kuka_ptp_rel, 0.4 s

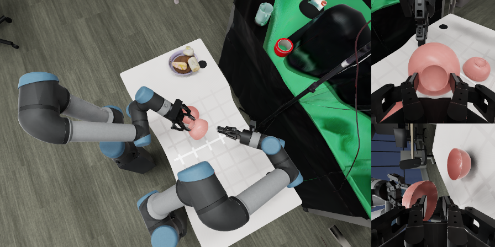R joints -185 -56 82 -50 -42 -71, 503 25 187, -55 79 -27, 14 -23 -96, 27. L joints -202 -106 150 -180 -115 21, 381 130 227, 45 -64 -62, -81 -58 1, 50. Camera 208 -111 1267, 14 23 -96, 84 -54 -1

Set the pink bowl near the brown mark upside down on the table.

R: PTP_REL {A1 12.39, A2 -7.61, A3 7.07, A4 -35.26, A5 -15.84, A6 30.82}
R: GRIP(27.1)
L: PTP_REL {A1 -8.81, A2 -2.01, A3 -6.61, A4 39.91, A5 13.34, A6 -3.85}
L: GRIP(9.8)
